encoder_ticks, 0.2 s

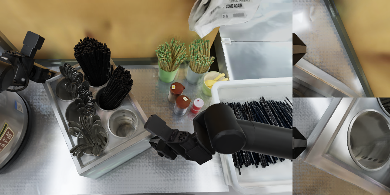R joints -55 -37 76 -122 -92 57 -39, 313 30 156, 25 47 -85, 86 -51 -3, 0. L joints -74 60 -76 -71 58 51 -25, 582 428 197, 45 -20 -87, -44 -90 -2, 0. Camera 155 62 864, 43 -1 -90, -1 -100 0
1427,1622,2913,655,1006,2698,1605,0,1208,2729,1188,1237,2704,2624,1768,0

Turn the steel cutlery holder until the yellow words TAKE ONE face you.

1397,1617,2903,671,1029,2711,1649,0,1213,2749,1187,1203,2674,2650,1723,0
